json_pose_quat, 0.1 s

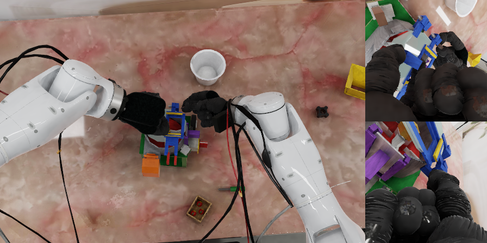R 513 -62 166, 38 92 6, -25 4 97, 0, tips 24 -140 188, 14 -152 189, 8 -122 129, 21 -120 123, 32 -118 111. L 463 15 206, 9 -3 -100, -13 -99 2, 27, tips -7 123 188, -9 165 191, -1 122 126, 9 123 120, 18 125 100. Camera 79 -20 1214, 34 -3 -94, -9 -100 0
{"right": {"position": [0.513, -0.062, 0.166], "rotation": [0.231, 0.048, 0.685, 0.690], "gripper": 0.000, "thumb": [0.024, -0.140, 0.188], "index": [0.014, -0.152, 0.189], "middle": [0.008, -0.122, 0.129], "ring": [0.021, -0.120, 0.123], "little": [0.032, -0.118, 0.111]}, "left": {"position": [0.463, 0.015, 0.206], "rotation": [0.012, 0.997, -0.067, 0.045], "gripper": 0.027, "thumb": [-0.007, 0.123, 0.188], "index": [-0.009, 0.165, 0.191], "middle": [-0.001, 0.122, 0.126], "ring": [0.009, 0.123, 0.120], "little": [0.018, 0.125, 0.100]}}

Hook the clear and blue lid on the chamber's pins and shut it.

{"right": {"position": [0.510, -0.078, 0.179], "rotation": [0.232, 0.048, 0.687, 0.687]}, "left": {"position": [0.457, 0.017, 0.200], "rotation": [0.021, 0.993, -0.067, 0.099], "gripper": 0.018, "index": [-0.009, 0.166, 0.191], "middle": [-0.001, 0.122, 0.125]}}
